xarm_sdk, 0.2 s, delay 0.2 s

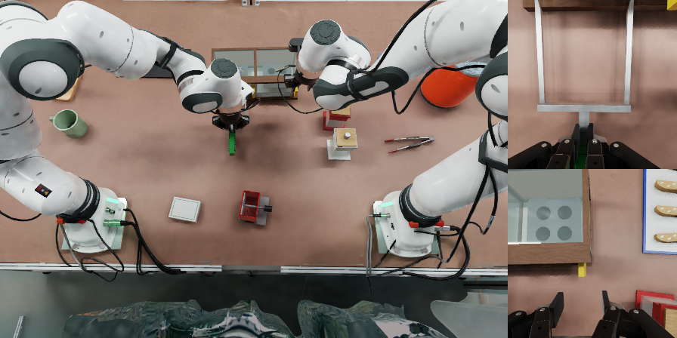R 412 -180 147, 26 1 -97, 4 -100 0, 50. L 299 68 39, 2 1 -100, 3 -100 -1, 12. Camera -234 -27 1034, 36 1 -93, 1 -100 -1
right.set_servo_cartesian([412.0, -179.9, 147.0, 180.0, -14.8, 2.1])
right.set_gripper_position(480)
left.set_servo_cartesian([299.3, 68.1, 39.1, -179.6, -0.9, 1.5])
left.set_gripper_position(118)

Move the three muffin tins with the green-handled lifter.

right.set_gripper_position(475)
left.set_servo_cartesian([268.5, 63.2, 45.2, -179.8, -0.9, 1.4])
left.set_gripper_position(0)
